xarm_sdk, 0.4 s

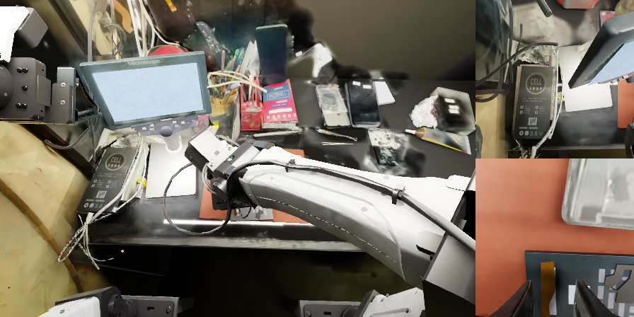R 250 11 39, 25 3 -97, 15 -99 1, 29. L 280 272 302, 48 -1 -88, 0 -100 1, 98. Camera 58 2 556, 49 1 -87, 2 -100 0
right.set_servo_cartesian([249.7, 10.9, 39.2, 179.6, -14.3, 8.6])
right.set_gripper_position(254)
left.set_servo_cartesian([279.8, 271.5, 301.7, 179.3, -28.5, 0.3])
left.set_gripper_position(850)

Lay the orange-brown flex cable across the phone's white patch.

right.set_servo_cartesian([242.4, 13.5, 21.8, 179.4, -14.1, 8.8])
right.set_gripper_position(246)
